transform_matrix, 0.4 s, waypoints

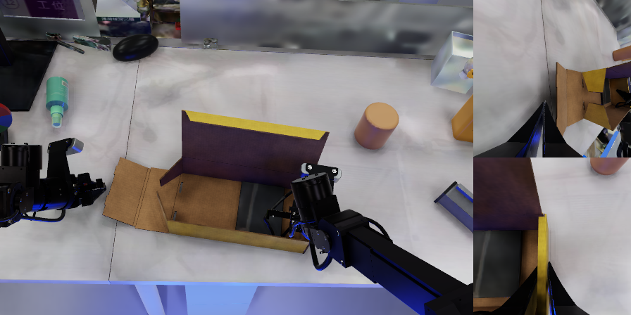R 368 -183 37, 54 -4 -84, -8 -100 0, 8. L 387 234 31, 49 -53 -69, -6 -81 58, 0. Camera -4 -1 857, 51 -3 -86, 6 -100 7
right matrix: 0.840 -0.076 0.537 0.368 -0.062 -0.997 -0.045 -0.183 0.539 0.004 -0.842 0.037; gripper: 0.008
left matrix: 0.869 -0.063 0.492 0.387 0.241 -0.813 -0.530 0.234 0.433 0.579 -0.691 0.031; gripper: 0.000

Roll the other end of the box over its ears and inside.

right matrix: 0.844 -0.074 0.531 0.367 -0.061 -0.997 -0.041 -0.184 0.532 0.003 -0.847 0.035; gripper: 0.000
left matrix: 0.867 -0.055 0.495 0.385 0.234 -0.832 -0.503 0.202 0.440 0.552 -0.709 0.020
